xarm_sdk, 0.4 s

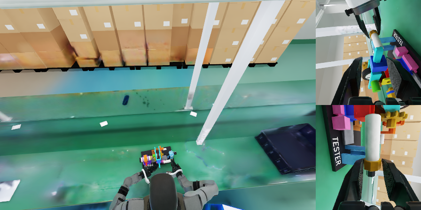R 277 -93 92, 90 33 -28, 28 5 96, 26. L 236 22 114, 41 -90 -15, 1 17 -99, 36. Camera -47 25 1129, 66 -4 -75, -7 -100 -1
right.set_servo_cartesian([277.2, -92.8, 92.2, 106.2, -2.9, 109.4])
right.set_gripper_position(269)
left.set_servo_cartesian([236.0, 21.7, 114.2, -98.4, 4.7, -156.1])
left.set_gripper_position(372)

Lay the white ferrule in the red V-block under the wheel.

right.set_servo_cartesian([286.1, -84.0, 93.6, 105.3, -4.0, 109.9])
right.set_gripper_position(0)
left.set_servo_cartesian([235.9, 21.2, 114.0, -98.4, 4.6, -156.1])
